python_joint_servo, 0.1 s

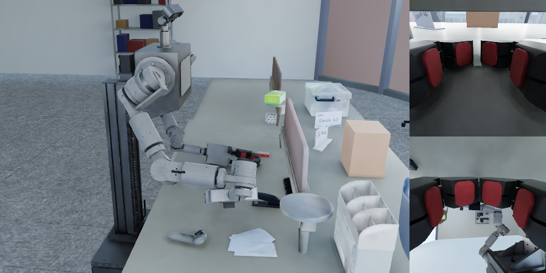R joints 128 -62 75 53 89 -106 -102, 362 -268 52, -22 84 -50, -97 -25 1, 1. L joints -53 -102 146 -79 -53 -67 72, 519 207 20, 98 10 -17, 9 -99 -5, 2. Torso joints 577. Base. Head -7 49. Camera 491 -1762 868, -13 93 -34, 99 13 0
right.servo_j([2.234, -1.084, 1.305, 0.917, 1.555, -1.858, -1.781])
right.gripper.move(0.001)
left.servo_j([-0.917, -1.774, 2.540, -1.385, -0.924, -1.163, 1.249])
left.gripper.move(0.002)
torso.move(0.577)
base.move(0.000, 0.000, 0.000)
head.move(-0.121, 0.861)

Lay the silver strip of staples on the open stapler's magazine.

right.gripper.move(0.000)
left.servo_j([-0.919, -1.773, 2.543, -1.384, -0.927, -1.167, 1.250])
left.gripper.move(0.000)
head.move(-0.121, 0.859)
